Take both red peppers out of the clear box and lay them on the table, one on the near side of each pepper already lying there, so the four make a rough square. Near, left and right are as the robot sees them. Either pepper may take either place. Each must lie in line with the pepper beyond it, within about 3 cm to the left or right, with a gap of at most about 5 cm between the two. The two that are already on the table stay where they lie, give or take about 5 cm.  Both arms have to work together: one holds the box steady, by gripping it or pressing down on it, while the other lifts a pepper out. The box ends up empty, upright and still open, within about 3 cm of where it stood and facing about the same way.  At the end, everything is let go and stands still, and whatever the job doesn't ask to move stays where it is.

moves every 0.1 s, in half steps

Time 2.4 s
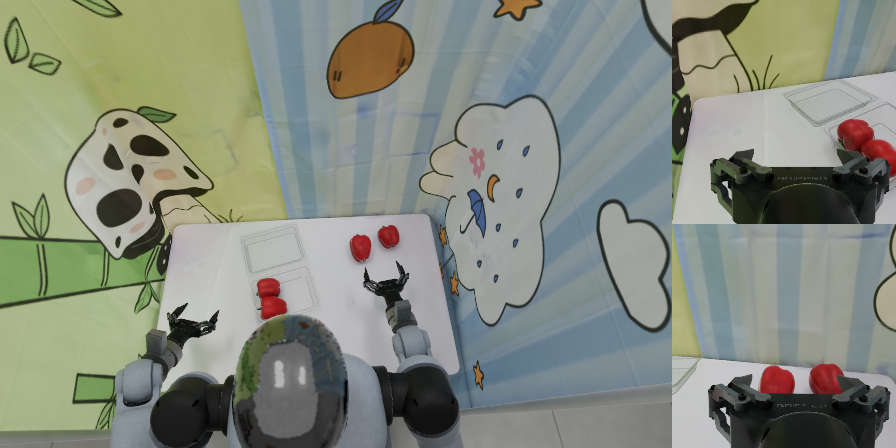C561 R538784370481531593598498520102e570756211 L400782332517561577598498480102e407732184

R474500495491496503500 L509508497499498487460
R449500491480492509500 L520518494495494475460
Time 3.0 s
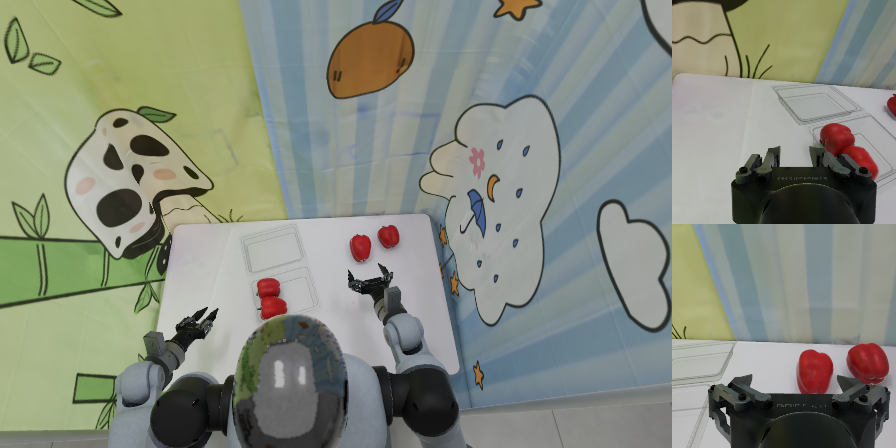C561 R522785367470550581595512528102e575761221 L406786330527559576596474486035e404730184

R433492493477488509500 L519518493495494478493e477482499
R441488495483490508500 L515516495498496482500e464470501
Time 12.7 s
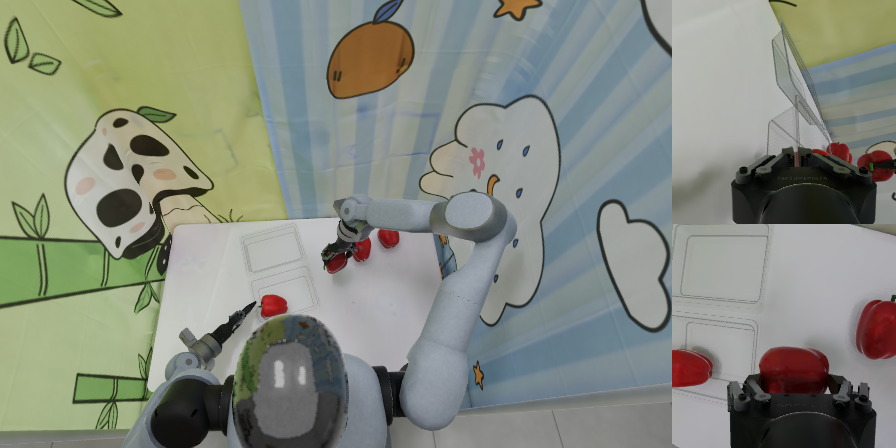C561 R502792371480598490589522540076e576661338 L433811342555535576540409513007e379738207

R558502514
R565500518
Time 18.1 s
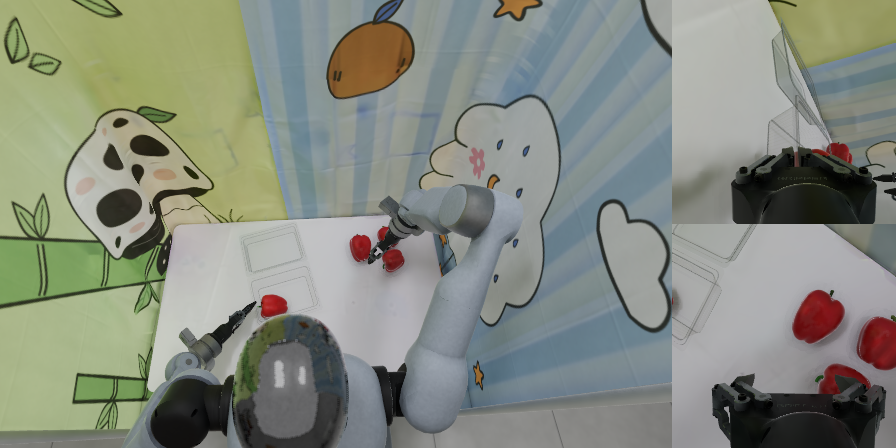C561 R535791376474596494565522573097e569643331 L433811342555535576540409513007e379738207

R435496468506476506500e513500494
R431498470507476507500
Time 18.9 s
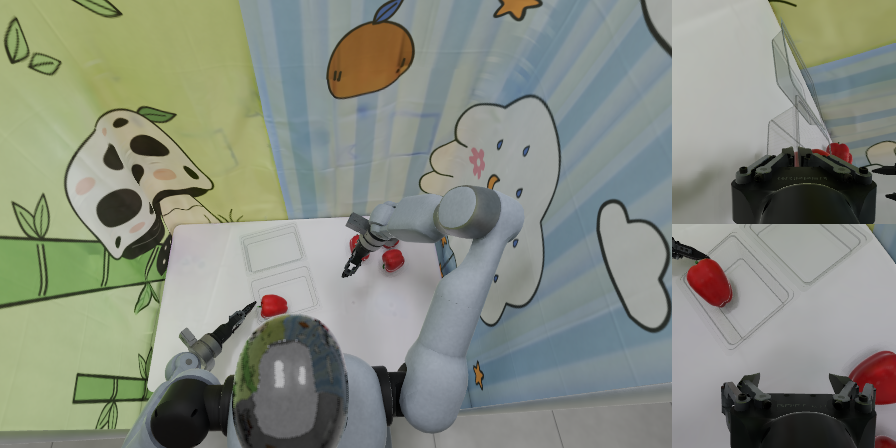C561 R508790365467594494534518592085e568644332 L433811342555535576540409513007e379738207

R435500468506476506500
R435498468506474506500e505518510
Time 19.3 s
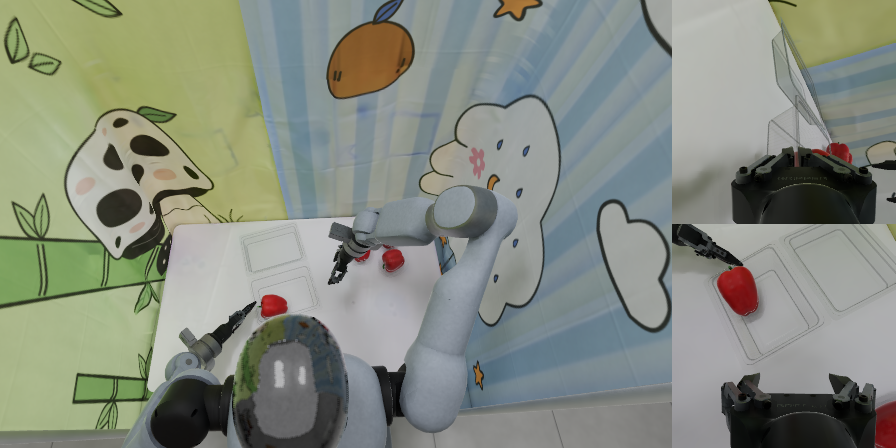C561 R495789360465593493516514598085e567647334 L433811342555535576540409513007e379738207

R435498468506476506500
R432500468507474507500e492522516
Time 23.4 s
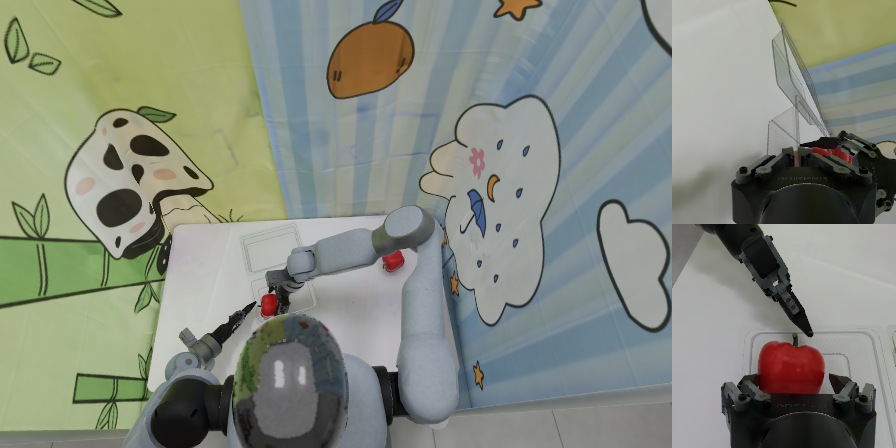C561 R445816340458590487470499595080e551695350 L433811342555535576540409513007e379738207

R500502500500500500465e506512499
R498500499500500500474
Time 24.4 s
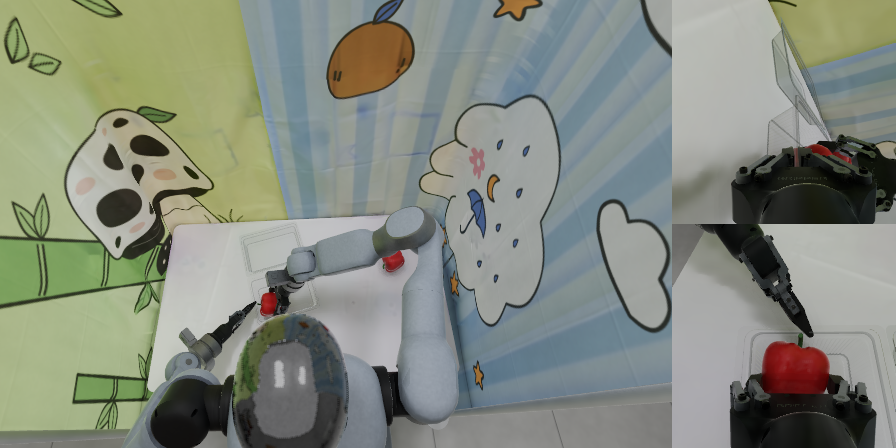C561 R445815340458590487470500595072e552695350 L433811342555535576540409513007e379738207

R516458505
R525434509
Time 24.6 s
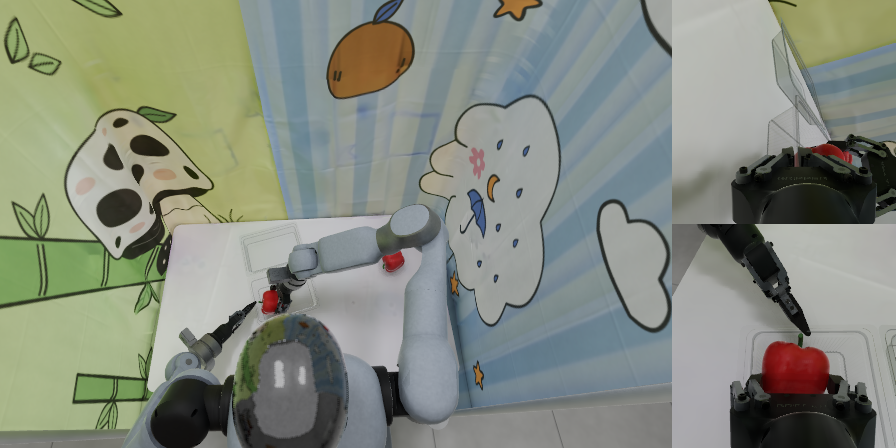C561 R447811341458590487470500595072e555692349 L433811342555535576540409513007e379738207

R531424508
R537414512
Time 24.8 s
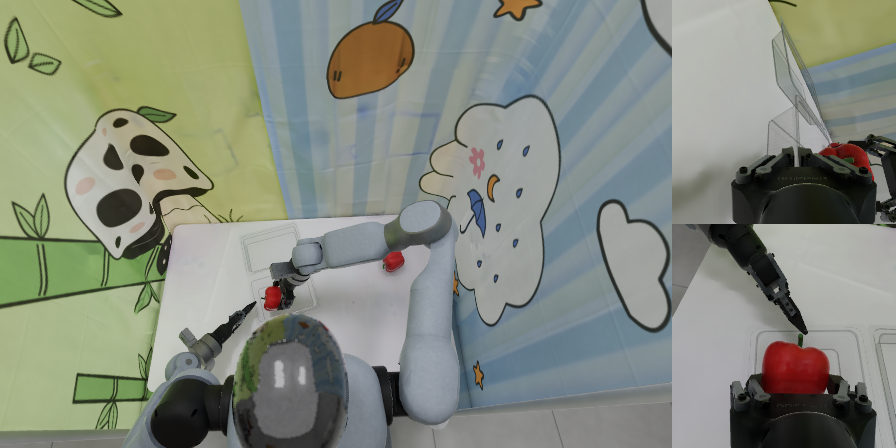C561 R450803342458590487470500595072e559686349 L433811342555535576540409513007e379738207

R540410512
R524444506
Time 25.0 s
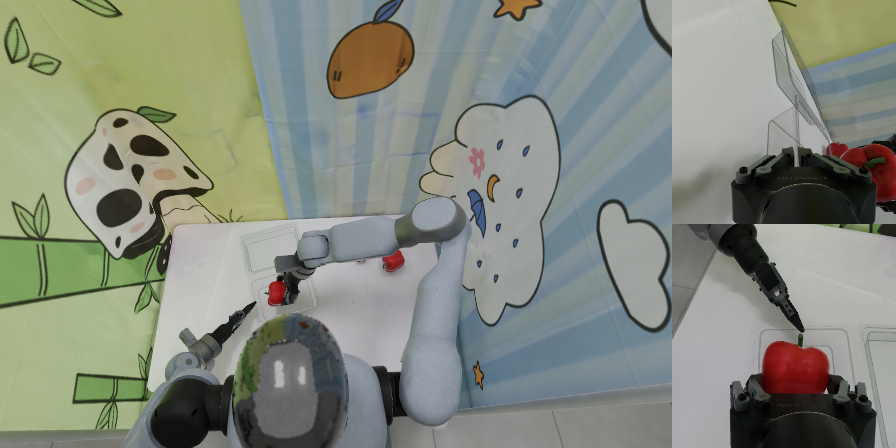C561 R454795344458590488470499595072e564681347 L433811342555535576540409513007e379738207

R507480500
R503500492
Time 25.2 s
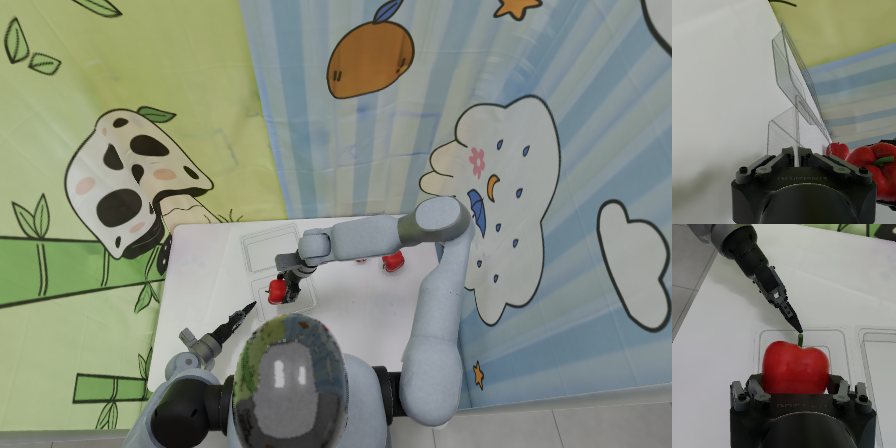C561 R454794344458590488470499595072e565679347 L433811342555535576540409513007e379738207

R500500496
R500500496
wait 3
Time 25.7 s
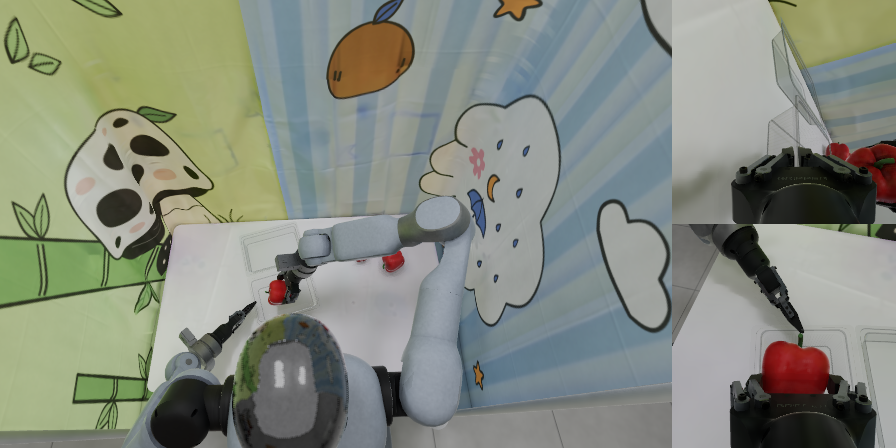C561 R454794344458590487470499595072e565679347 L433811342555535576540409513007e379738207

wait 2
R509502504e504494498
R535510516499502497490e512480493
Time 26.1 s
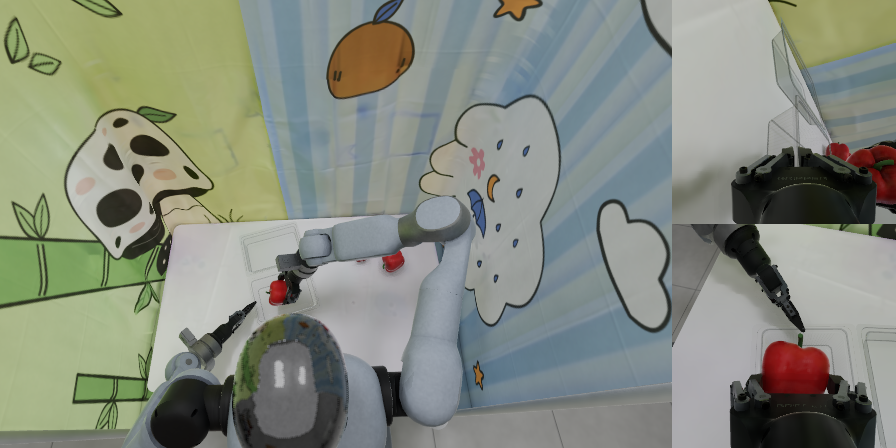C561 R456794344458590487470500595072e565678346 L433811342555535576540409513007e379738207

R572516532500508496490e523460486
R606520550500512493490e533442478
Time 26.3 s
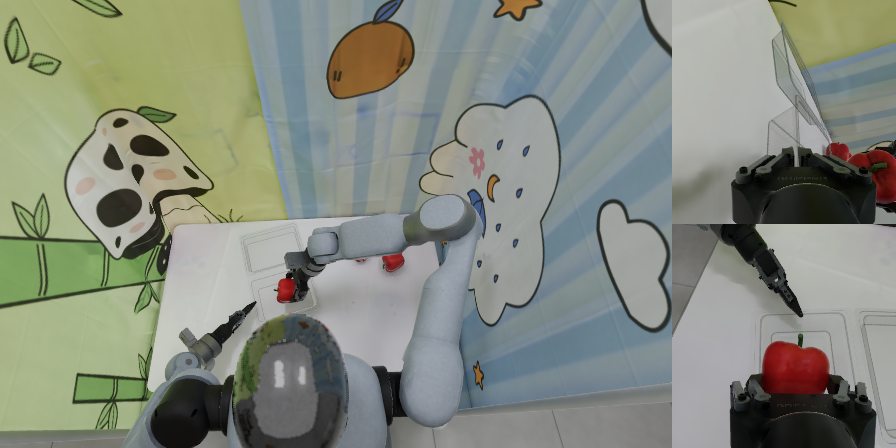C561 R464796347459590488473501596072e568674345 L433811342555535576540409513007e379738207

R636516559500516493490e541430469
R653508566502522494490e545422460
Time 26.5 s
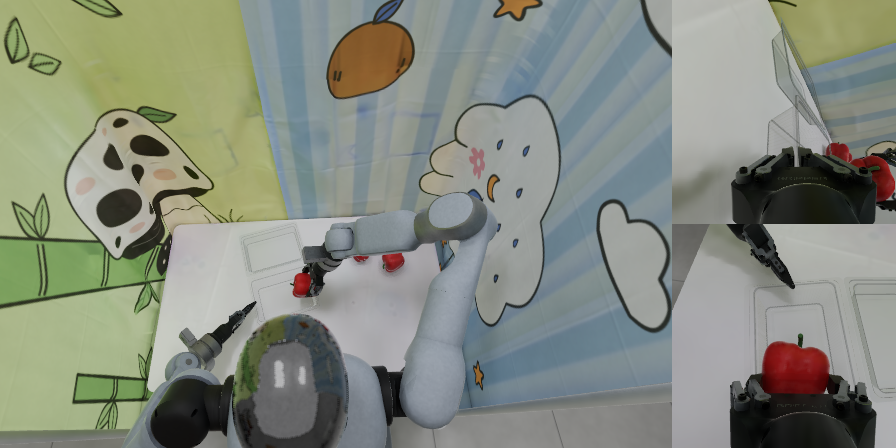C561 R478798353460591490479502598072e572667342 L433811342555535576540409513007e379738207

R663498565500526496490e548420452
R662488559501528498490e548424448
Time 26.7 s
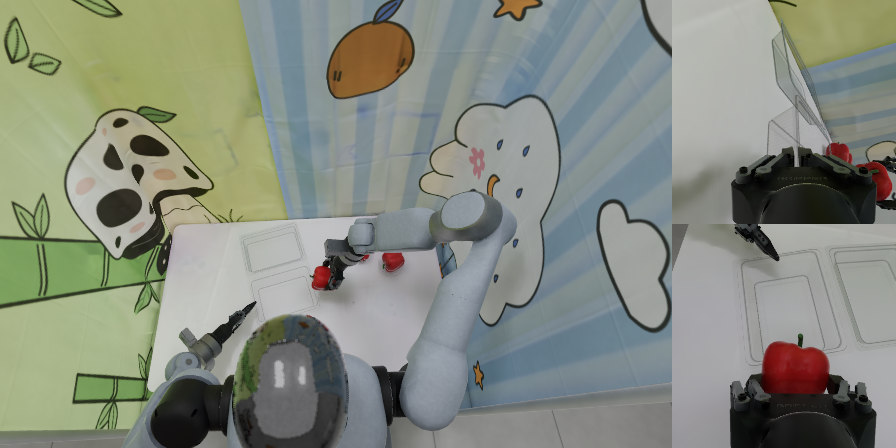C561 R493797359460591493488502599072e576659337 L433811342555535576540409513007e379738207

R654478552504530500490e547432445
R639472540505528503490e543440444
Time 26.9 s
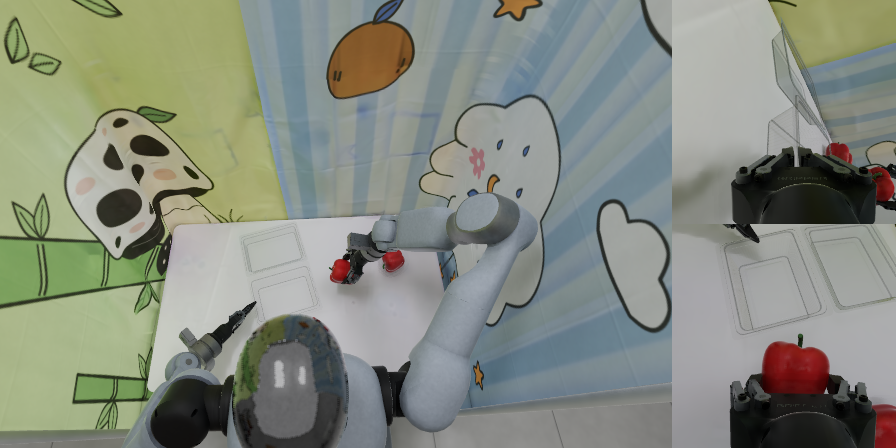C561 R508795364458591499498501600072e581653332 L433811342555535576540409513007e379738207

R614472531504524505490e534452451
R586478522502520504490e527466462
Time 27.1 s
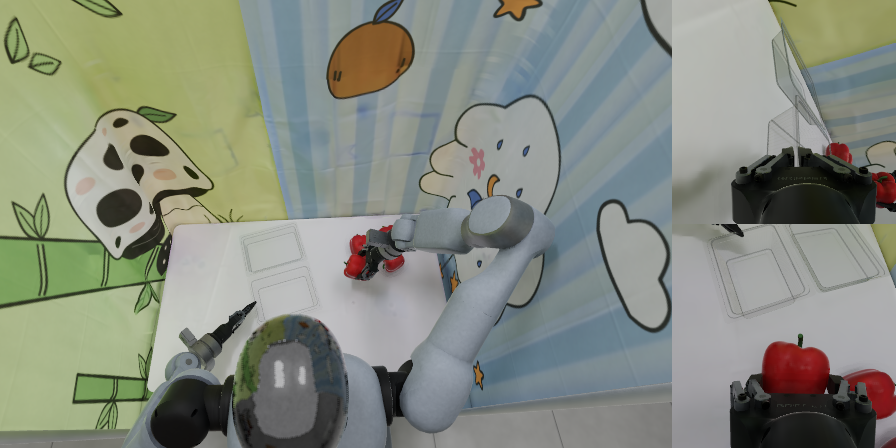C561 R519792366457590503507500600071e584648327 L433811342555535576540409513007e379738207

R552484512502512504490e515480476
R520492506e507492490
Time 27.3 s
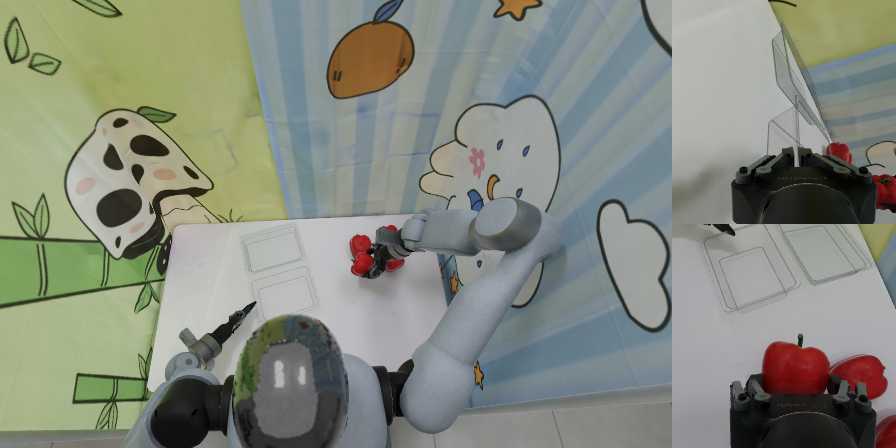C561 R523791367456590505510499600071e586647325 L433811342555535576540409513007e379738207

R503498502
hold
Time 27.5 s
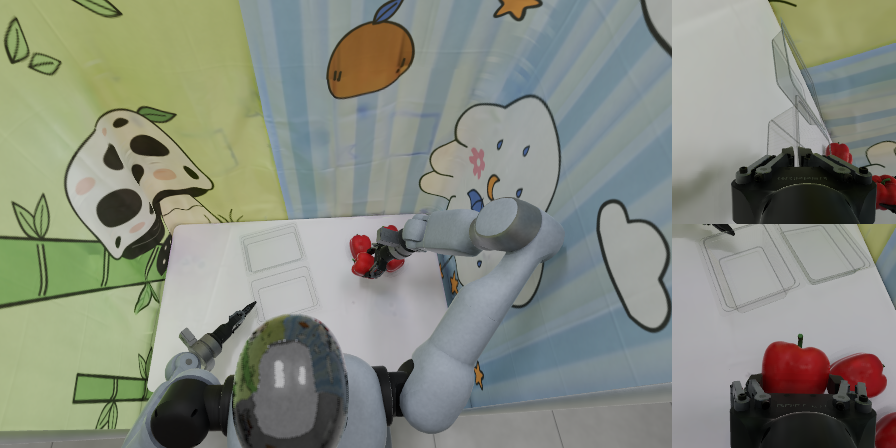C561 R524791367456590505510499599071e586647325 L433811342555535576540409513007e379738207

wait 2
R499514502 L500500500500500500526
R499528502 L500500500500500500526
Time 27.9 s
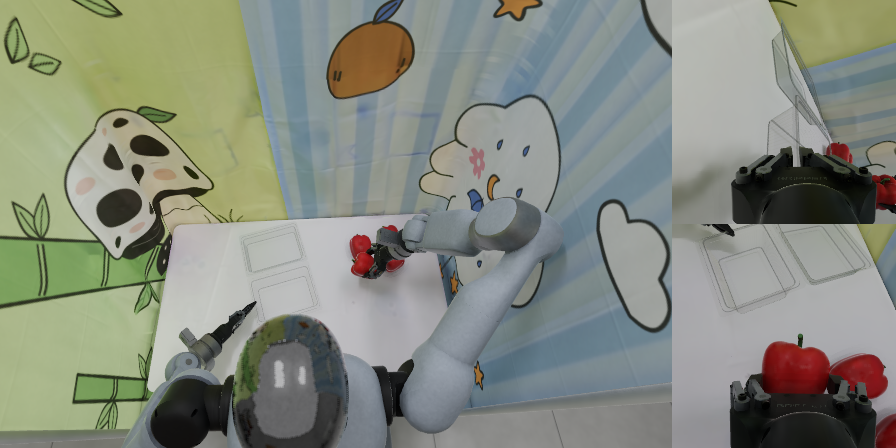C561 R523793367456589505510500599071e586648326 L433811342555535576540409513018e379738207

R502544501 L500500500500500500521
R501550503 L500500500500500500506
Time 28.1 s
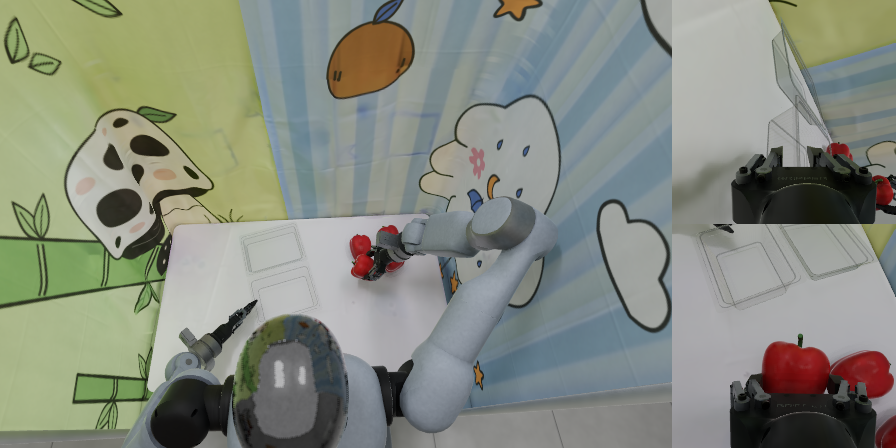C561 R523797367456589505511500599071e585651328 L433811342555535576540409513031e379738207

R501556503 L492494487
R501560503 L481488474
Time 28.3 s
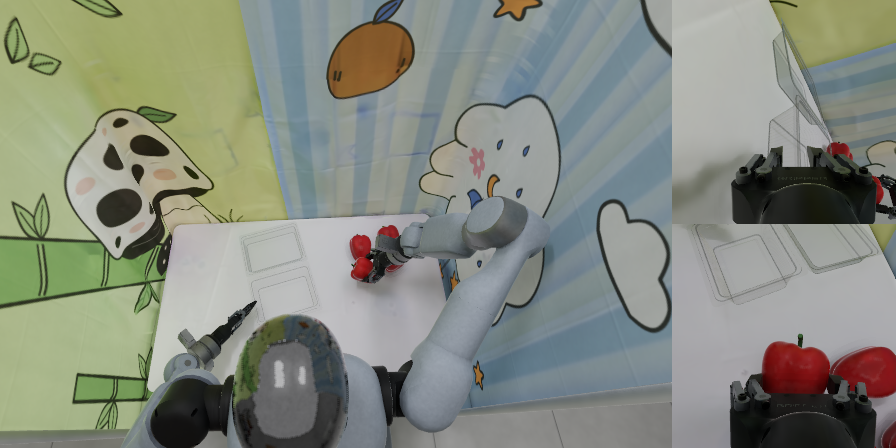C561 R523803367456589505510500599071e585655331 L432811341555535576540409513031e379736206

R501558503 L473476461
R502552501 L471468457
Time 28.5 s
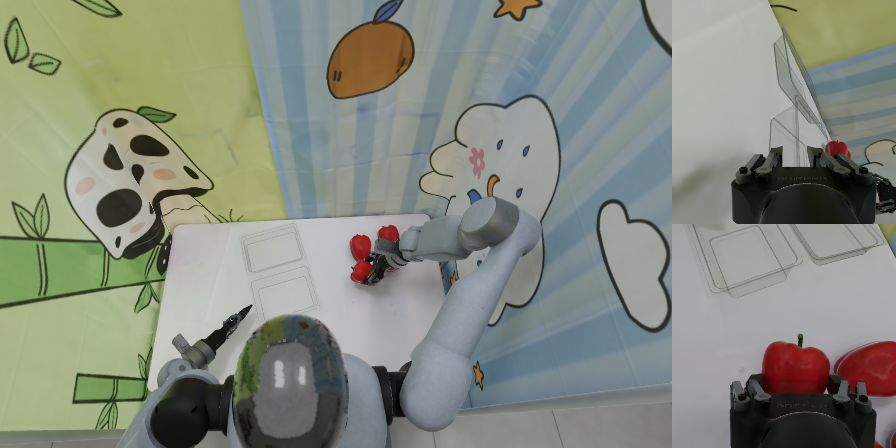C561 R523808367456589505511500599071e584659333 L429809336555535576540409513031e378732203

R501530503 L481478474
R501520503 L489476481
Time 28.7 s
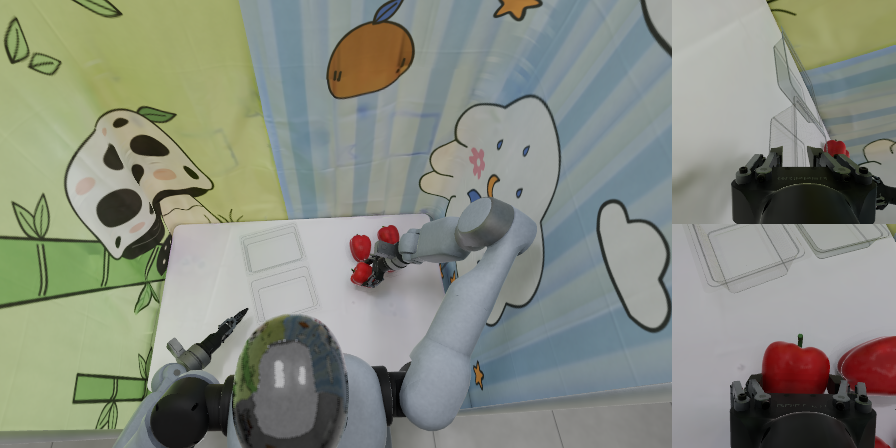C561 R523811367456590505511500599071e583662335 L427807334555535576540409513031e378728201

R498518506 L489468481
R501520503 L487470480
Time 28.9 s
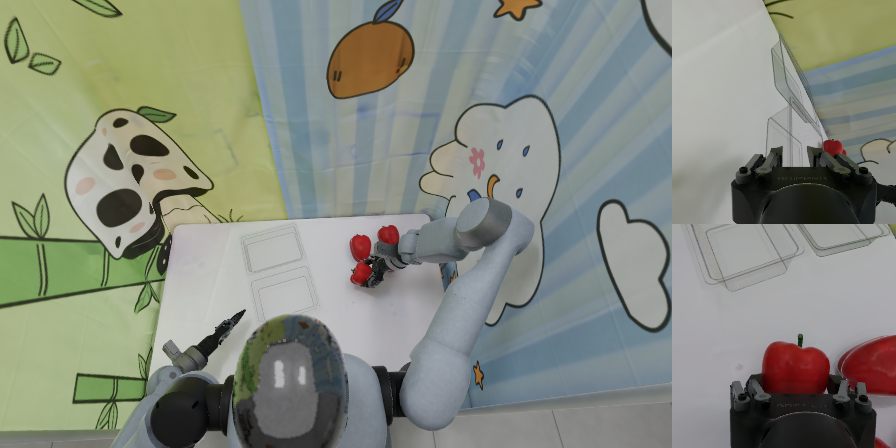C561 R523813367456590505511500599071e583663335 L425804332555535576540409513031e377725199

R501516503 L489474484
R500510504 L495484490
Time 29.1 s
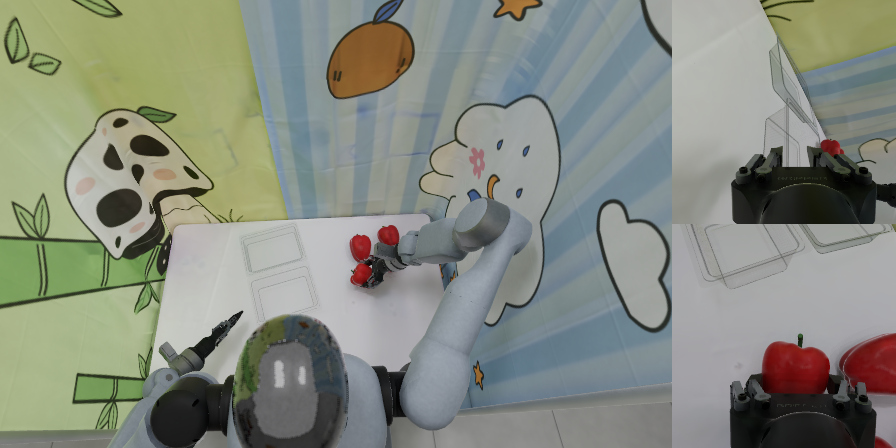C561 R524814367456590505511500599071e583664336 L424802330555535576540409513031e377723198

R500508504 L497486493
R500508504 L497484493
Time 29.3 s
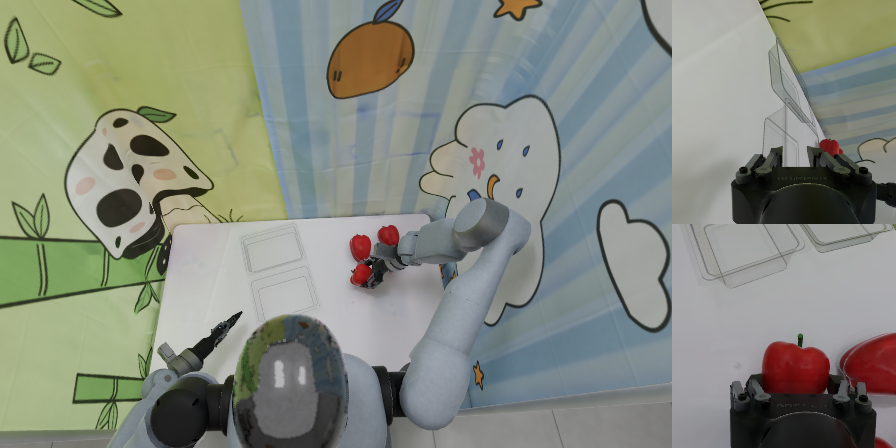C561 R523815367456590505511500599071e583665336 L424801330555535576540409513031e377721197

R500508504 L497484493
R500506504 L499486494
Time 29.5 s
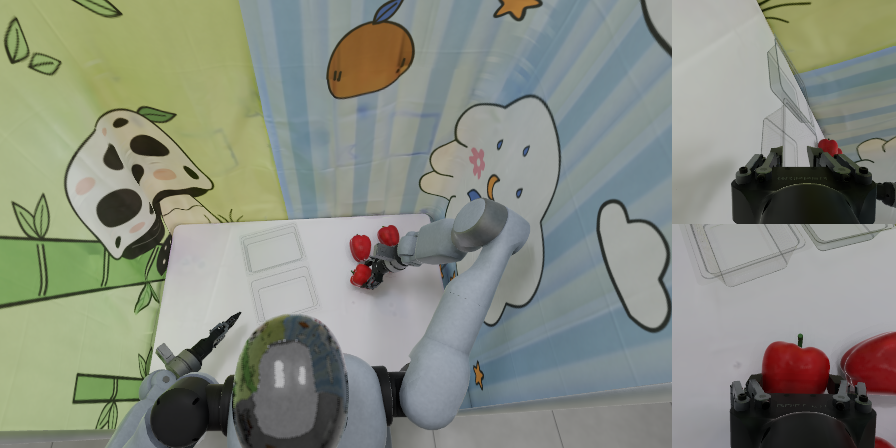C561 R523816367456590505511500599071e583666337 L423800329555535576540409513031e377720197

R500506504 L497486493
R500506504 L497486493e490482501
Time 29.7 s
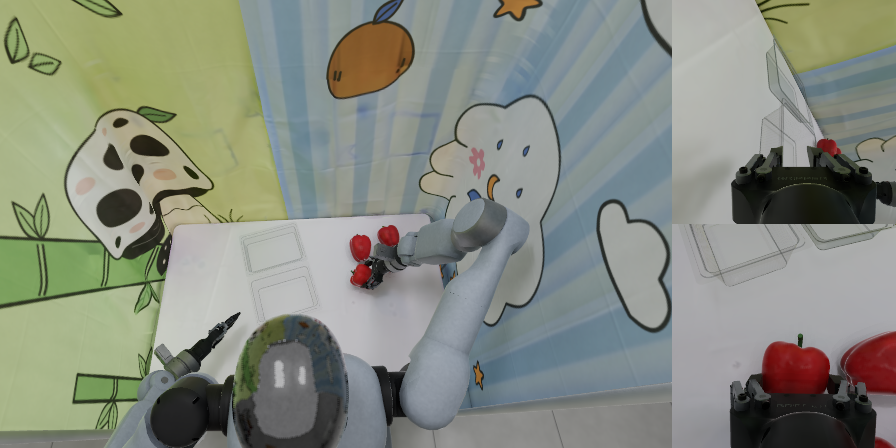C561 R523816367456590505511500599071e582666337 L423799328555535576540409513031e377719196

R500506504 L497488493e490482501
R500504504 L499492497
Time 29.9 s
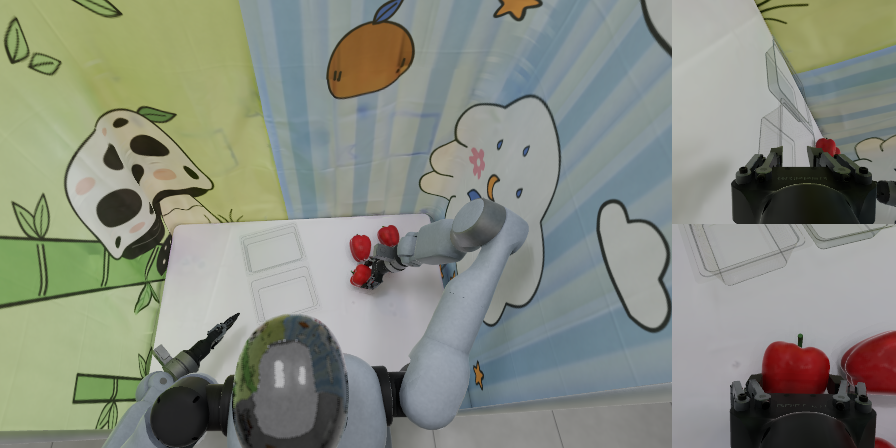C561 R523817367456590505511500599071e582666337 L423798327555535575540409513031e376717196

R501502503501500498518 L500494500
R501500503501500498518 L499496502
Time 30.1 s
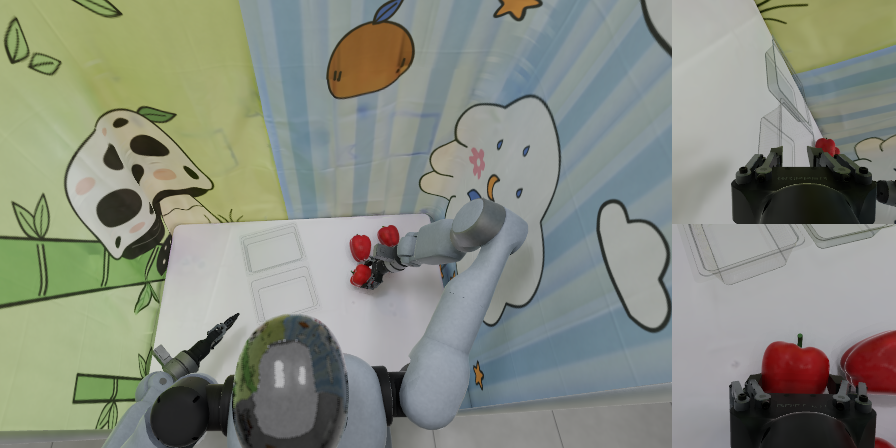C561 R524817367456590505511500599078e582666337 L423798327555535575540409513031e376717196

R499500502500500500515
R499500502500500500505
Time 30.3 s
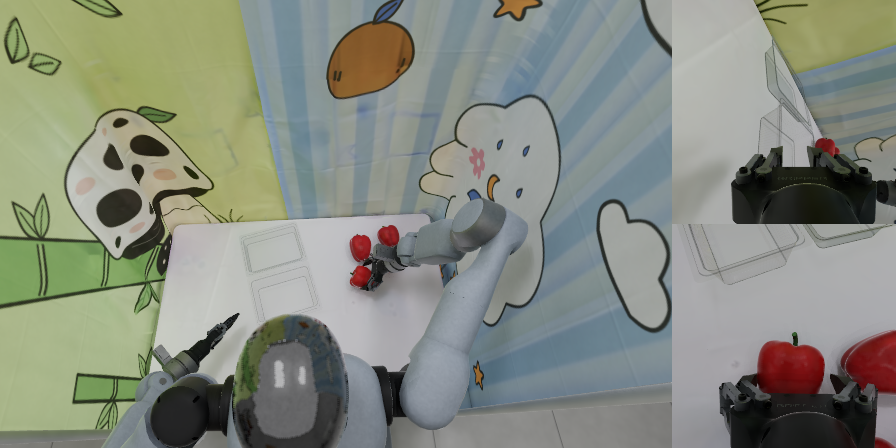C561 R523817367456590505511500599088e582666337 L423797327555535575540409513031e376717196

hold
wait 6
R506468499
